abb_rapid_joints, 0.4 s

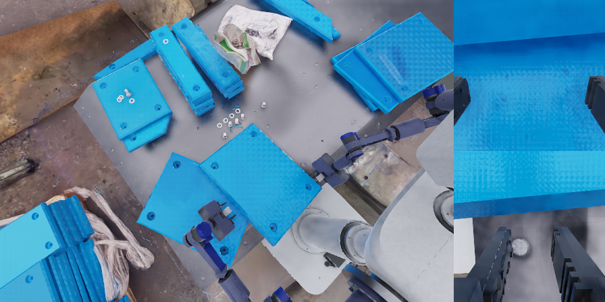R joints -61 62 27 -104 22 63 -24, 129 -145 43, -2 31 -95, 100 -8 -4, 20. L joints 53 90 -86 -88 -37 96 85, 314 294 126, -7 -58 -81, -100 7 4, 62. Camera 326 287 1196, 18 -16 -97, -67 -74 -1
T_ROB_R: MoveAbsJ [-61.2,61.6,26.5,-104.0,22.4,63.1,-24.4], vmax, fine, tool0;
T_ROB_R: g_MoveTo 20.2;
T_ROB_L: MoveAbsJ [52.9,90.4,-85.6,-87.6,-36.7,96.5,85.0], vmax, fine, tool0;
T_ROB_L: g_MoveTo 62.4;

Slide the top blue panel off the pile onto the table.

T_ROB_R: MoveAbsJ [-61.2,61.9,26.5,-104.0,22.3,63.1,-24.3], vmax, fine, tool0;
T_ROB_R: g_MoveTo 20.6;
T_ROB_L: MoveAbsJ [46.2,87.6,-98.2,-64.8,-58.4,97.1,102.8], vmax, fine, tool0;
T_ROB_L: g_MoveTo 51.5;
